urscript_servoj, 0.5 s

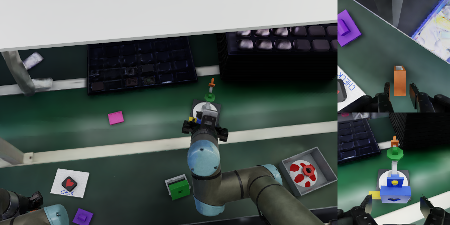R joints 94 -95 147 -180 -105 -162, 430 -161 153, 61 -21 -76, -32 -95 1, 78. L joints 101 -110 151 -132 -91 -22, 221 437 55, 1 0 -100, -55 83 0, 35. Camera 72 2 1024, 43 -5 -90, -11 -99 0
servoj([1.6435, -1.6644, 2.5726, -3.1428, -1.8284, -2.8211]) # right
rq_move(29) # right
servoj([1.7584, -1.9168, 2.6381, -2.3121, -1.5815, -0.3829]) # left
rq_move(153) # left

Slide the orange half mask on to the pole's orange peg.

servoj([1.7588, -1.8984, 2.6489, -2.3408, -1.5814, -0.3829]) # left
rq_move(154) # left
